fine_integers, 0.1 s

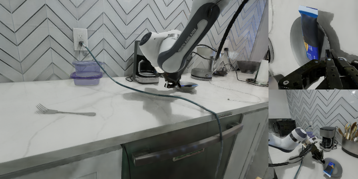R 569 -299 30, 2 -74 -67, -7 67 -74, 4. Camera 50 328 251, 79 -52 -31, -53 -84 6
56853,-29896,3048,1113,-28599,12607,367

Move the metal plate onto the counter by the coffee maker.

58099,-30242,2528,1222,-28917,13077,0
